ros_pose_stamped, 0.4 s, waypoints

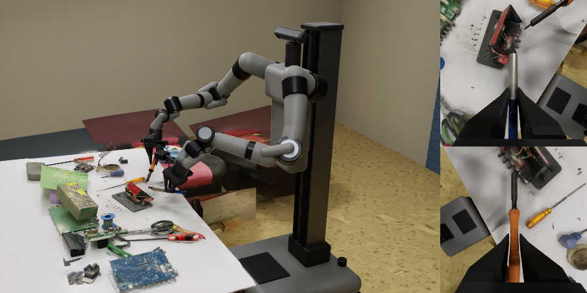R 538 -200 79, 20 32 -93, 87 -49 2, 19. L 558 52 72, 28 -43 -86, -86 -51 -2, 16. Base. Camera 1056 1619 830, -38 -86 -34, -91 41 0
right_pose: {position: {x: 0.5383, y: -0.2001, z: 0.0786}, orientation: {x: -0.845, y: -0.499, z: -0.170, w: 0.089}}
right_gripper: {position: 0.0193}
left_pose: {position: {x: 0.5581, y: 0.0516, z: 0.0720}, orientation: {x: 0.837, y: -0.478, z: 0.238, w: 0.122}}
left_gripper: {position: 0.0161}
base: {forward: 0.0000, left: 0.0000, turn_left: 0.000}

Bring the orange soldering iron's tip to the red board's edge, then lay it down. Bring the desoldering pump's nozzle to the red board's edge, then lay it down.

right_pose: {position: {x: 0.5193, y: -0.2498, z: 0.0844}, orientation: {x: -0.844, y: -0.492, z: -0.188, w: 0.100}}
right_gripper: {position: 0.0005}
left_pose: {position: {x: 0.5432, y: 0.0683, z: 0.0747}, orientation: {x: 0.888, y: -0.364, z: 0.267, w: 0.091}}
left_gripper: {position: 0.0000}
base: {forward: -0.0001, left: 0.0001, turn_left: 0.000}
